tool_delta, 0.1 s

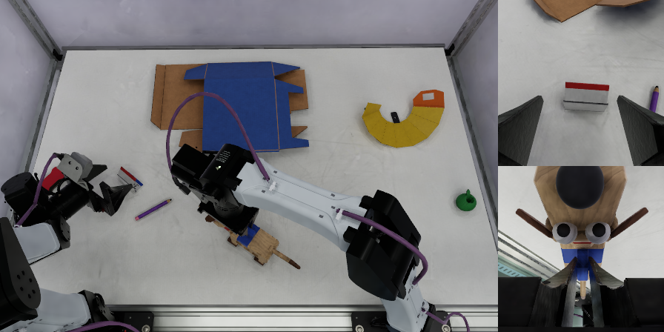R -21 770 218, -4 100 2, 57 1 82, 12. L -321 804 349, 57 26 78, 81 -3 -59, 82. Camera 869, -1 91 42, 100 1 0

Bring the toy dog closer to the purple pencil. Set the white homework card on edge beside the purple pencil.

R499503501498499499488 L500499500515483477501
